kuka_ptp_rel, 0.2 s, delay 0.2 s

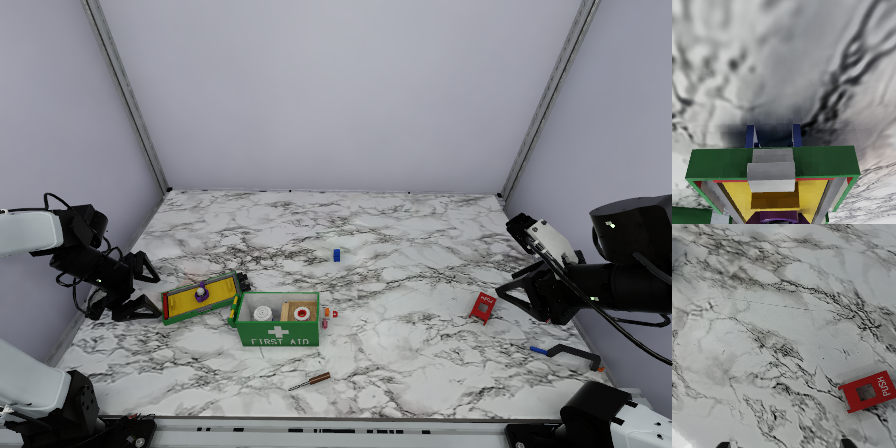R joints 34 37 53 -61 -3 -2, 161 -283 237, 57 44 -69, 61 -79 -1, 44. L joints 14 84 48 -48 28 -101, 258 382 68, 20 -43 -88, 91 40 2, 94. Camera -175 -1 643, 76 0 -65, 1 -100 1

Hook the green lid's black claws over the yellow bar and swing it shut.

R: GRIP(44.4)
L: PTP_REL {A1 -0.06, A2 -0.09, A3 -0.17, A4 0.20, A5 0.01, A6 -0.28}
L: GRIP(94.8)
